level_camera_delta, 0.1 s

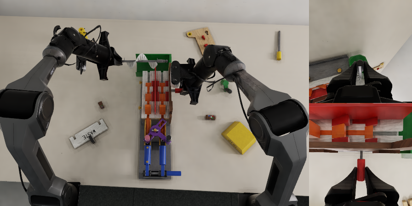R 96 768 364, -32 95 -2, 1 3 100, 15. L -136 729 460, 51 83 22, 0 -26 97, 13. Camera 840, -1 93 38, 100 1 0

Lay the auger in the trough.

R490500500500500502485 L500500500500500500487
